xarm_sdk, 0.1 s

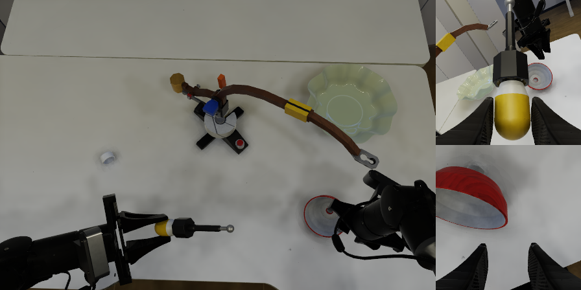R 252 -273 103, -1 6 -100, -48 -88 -5, 30. L 201 86 242, 34 -93 -16, -85 -24 -47, 28. Camera 106 -16 863, 38 3 -93, 9 -100 0
right.set_servo_cartesian([252.1, -272.9, 103.0, -177.3, 2.2, -28.3])
right.set_gripper_position(254)
left.set_servo_cartesian([201.4, 85.9, 241.6, -108.6, -60.3, -143.3])
left.set_gripper_position(238)

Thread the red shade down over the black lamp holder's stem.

right.set_servo_cartesian([261.2, -275.5, 103.3, -177.3, 1.0, -27.2])
right.set_gripper_position(264)
left.set_servo_cartesian([201.4, 86.0, 241.8, -108.6, -60.2, -143.3])
left.set_gripper_position(204)
